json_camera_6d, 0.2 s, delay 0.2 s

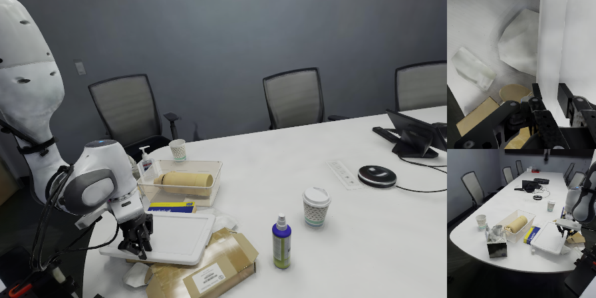R -227 296 698, 15 91 39, 24 -42 87, 25. Camera 648, -11 -88 -46
{"arm": {"position": [-0.227, 0.296, 0.698], "rotation": [-0.958, 0.039, 0.284, 0.242, -0.419, 0.875], "gripper": 0.025}}

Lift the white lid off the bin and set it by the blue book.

{"arm": {"position": [-0.222, 0.301, 0.708], "rotation": [-0.962, 0.041, 0.271, 0.227, -0.437, 0.870], "gripper": 0.000}}
